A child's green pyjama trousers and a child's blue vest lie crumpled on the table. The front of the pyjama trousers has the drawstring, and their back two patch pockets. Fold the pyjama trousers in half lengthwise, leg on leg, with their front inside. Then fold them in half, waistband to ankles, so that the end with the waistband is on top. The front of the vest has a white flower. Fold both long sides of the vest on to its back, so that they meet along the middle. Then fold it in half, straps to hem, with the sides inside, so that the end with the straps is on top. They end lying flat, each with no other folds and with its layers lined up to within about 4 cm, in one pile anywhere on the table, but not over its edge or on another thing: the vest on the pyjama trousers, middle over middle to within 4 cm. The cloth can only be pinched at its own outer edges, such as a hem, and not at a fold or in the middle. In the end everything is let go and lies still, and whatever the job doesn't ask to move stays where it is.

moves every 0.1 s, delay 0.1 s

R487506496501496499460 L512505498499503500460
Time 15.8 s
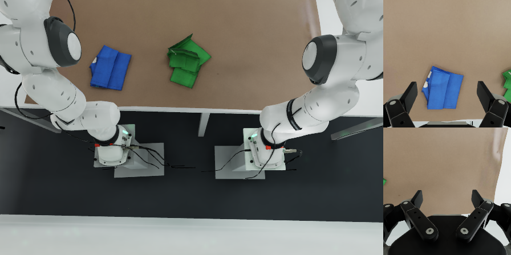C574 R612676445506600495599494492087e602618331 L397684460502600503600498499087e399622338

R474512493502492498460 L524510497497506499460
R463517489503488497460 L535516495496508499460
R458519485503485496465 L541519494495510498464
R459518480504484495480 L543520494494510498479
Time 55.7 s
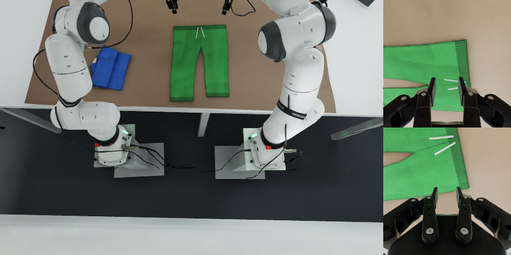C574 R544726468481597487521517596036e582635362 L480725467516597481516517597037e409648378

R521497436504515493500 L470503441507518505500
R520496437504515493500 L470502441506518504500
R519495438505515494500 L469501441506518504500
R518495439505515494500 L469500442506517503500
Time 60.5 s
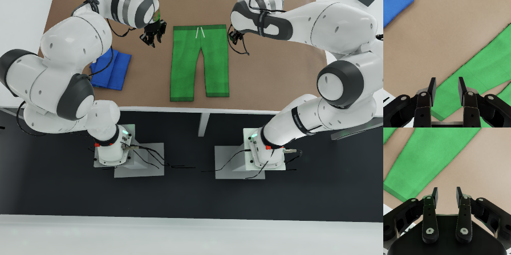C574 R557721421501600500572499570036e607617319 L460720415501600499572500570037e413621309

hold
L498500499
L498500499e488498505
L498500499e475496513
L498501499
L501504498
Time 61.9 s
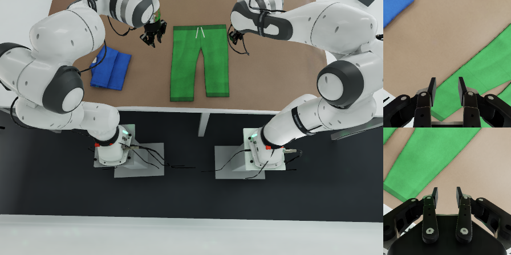C574 R557721421501600500572499570036e607617319 L460721415500600499572500570037e407620313

L498499499
L499499499
L499499499
R488503504500503501500 L501503492502503502500
R475507510501506502500 L504507486503506503500
R463511516502509502500 L506510480504509504500
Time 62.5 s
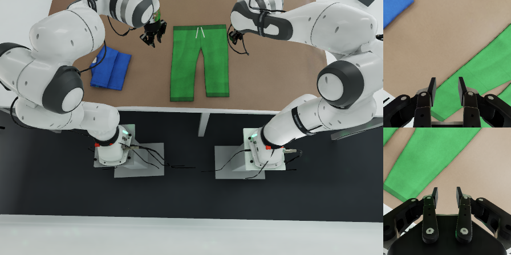C574 R556720421500600500573500569036e607617319 L460721415500600500573501569037e407620313

R456515522502511502500 L506512477505511504500
R453520527502511502500 L505511476505511504500
R451522530502511501500 L504511476506512504500
R451523532502511501500 L503511476506513504500
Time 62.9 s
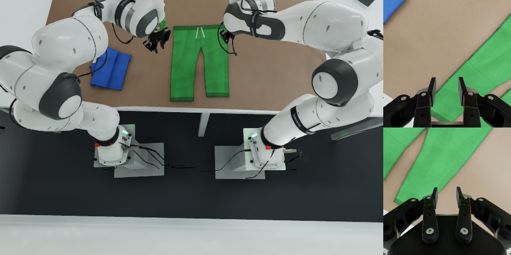C574 R548721422498600503578500562036e604617321 L463724410497600503577501563037e406620310

R450523531501511501500 L503511477506513504500
R450522531502511501500 L503511477506513504500
R450521531502511501500 L502511478506513504500
R450521531502511501500 L502511478506514504500
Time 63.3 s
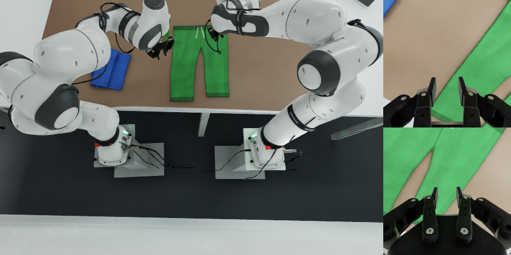C574 R534726429496600506586500552036e595619330 L466729403494599509585500553037e406621304

R449522530502511501500 L502511478506514503500
R449522530502511501500 L503511478506513503500
R449523530503511501500 L502511478506513503500
R449523530503511501500 L502511479507513504500
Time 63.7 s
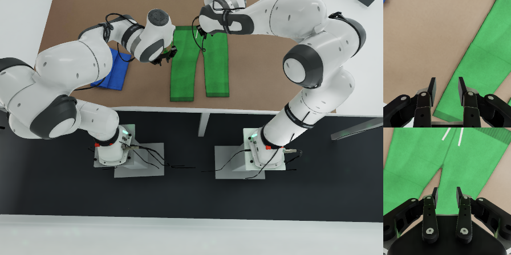C574 R521729434496600508591500541036e587621337 L468733396493599515590500543037e405622300

R449523530503511501500 L502510479507513504500
R450523531503511501500 L502510479507513504500
R450524531503511500500 L502510479507513503500
R450524531504511500500 L502510480507514503500
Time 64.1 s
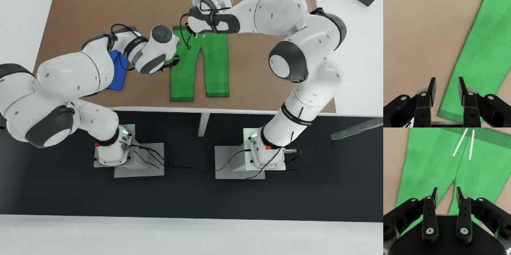C574 R509733440495599511595501530036e579626344 L471737390493597521594500533037e403622296

R449525531504511500500 L502510480507514503500
R450525531505511499500 L502510480507513503500
R450525532505510499500 L502510481507513503500
R451525533505510498500 L502510481508513503500
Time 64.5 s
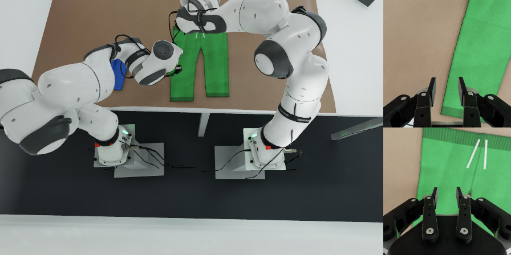C574 R496737445495599514598503518036e571632350 L473741383495596527598499521037e402623292

R452525533505510497500 L502510482508513502500
R456530532505509496500 L502514484508512502500
R461533529505508496500 L500517487507510502500
R472530525505506496500 L498513492505507502500
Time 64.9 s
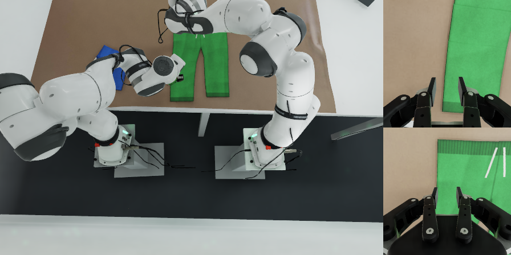C574 R483741451495598516600504507036e563640355 L476745377498594533600499509037e401624289

R482532521504503495500 L497516498504504502500
R490532517503501495500 L498517503503502501500
R494531514503500495500 L498520505
R495529513503500496500 L499521506
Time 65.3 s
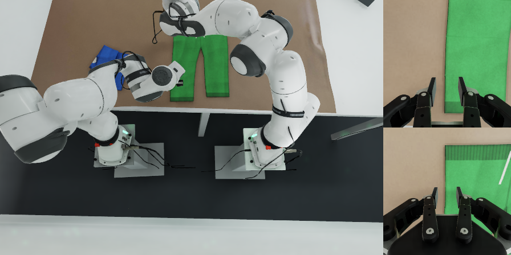C574 R478748454496598517600504503036e557647359 L475749376499593538600499503037e402625288

R495524512504500496500 L500520505
R495522511504500497500 L502519503
R495521511504499497500 L503518503
R495521511504499497500 L503517502
